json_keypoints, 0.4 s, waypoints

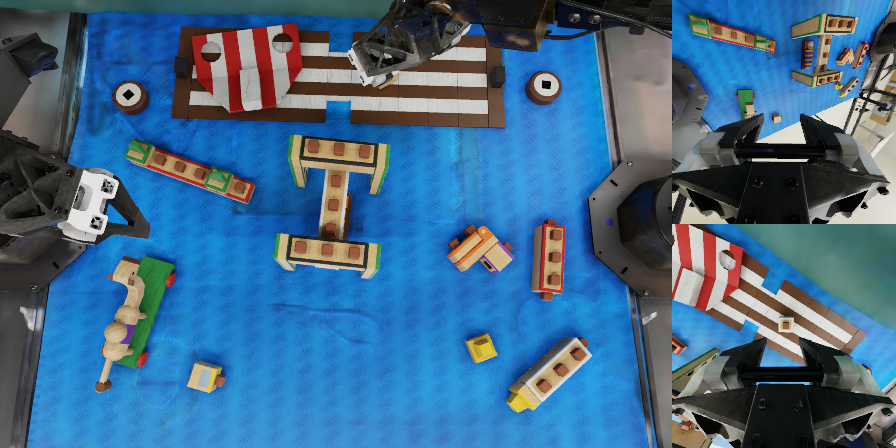R 220 -71 89, 22 13 -97, 50 -87 0, 55. L -47 229 230, -9 -43 -90, -14 -89 44, 59. Camera -138 9 678, 20 0 -98, 1 -100 0
{"right": {"points": [193.0, -86.1, 204.6, 200.9, -38.4, 88.5, 238.5, -103.7, 88.7]}, "left": {"points": [-35.9, 281.3, 337.7, -52.5, 194.3, 247.6, -41.5, 264.0, 212.7]}}

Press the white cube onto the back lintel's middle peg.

{"right": {"points": [201.2, -86.9, 194.0, 209.5, -39.0, 77.8, 246.6, -106.0, 78.0]}, "left": {"points": [-35.9, 281.3, 337.6, -52.5, 194.3, 247.6, -41.5, 264.1, 212.6]}}
